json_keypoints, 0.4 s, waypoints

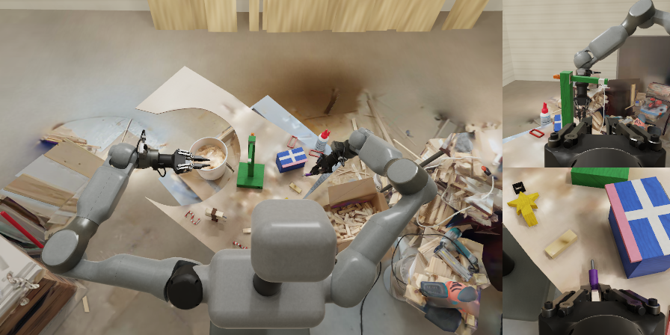R 530 -238 22, -5 51 -86, 99 13 1, 12. L 431 201 310, 8 -97 -24, -100 -8 0, 21. Camera -119 35 1295, 47 0 -88, 0 -100 -1
{"right": {"points": [536.4, -299.2, 125.3, 513.9, -240.0, 22.1, 545.7, -235.9, 22.5]}, "left": {"points": [420.7, 317.3, 338.5, 410.0, 199.5, 309.6, 451.1, 203.0, 309.6]}}

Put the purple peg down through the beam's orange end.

{"right": {"points": [527.7, -249.3, 223.2, 526.9, -201.7, 112.6, 544.5, -193.6, 117.8]}, "left": {"points": [420.9, 317.5, 338.4, 409.9, 199.7, 309.5, 451.6, 203.2, 309.5]}}
